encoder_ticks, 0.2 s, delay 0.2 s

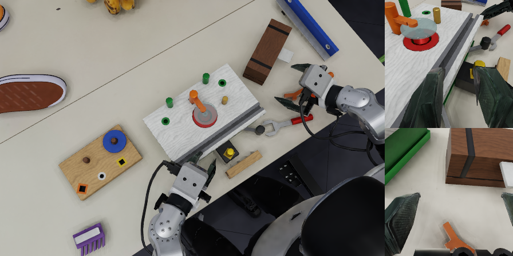R joints 11 -41 -23 -37 25 48 29, 263 -235 55, 80 26 -54, 41 -90 16, 82. L joints -9 41 1 -46 -34 51 -42, 227 38 107, 37 -86 -35, -92 -40 2, 28. Camera 164 128 771, 20 -15 -97, -59 -81 1
2173,1578,1791,1625,2330,2591,2383,82,1950,2509,2062,1524,1660,2624,1573,28

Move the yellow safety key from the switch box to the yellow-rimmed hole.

2173,1578,1791,1625,2330,2591,2383,82,1983,2490,1905,1505,1761,2560,1615,27
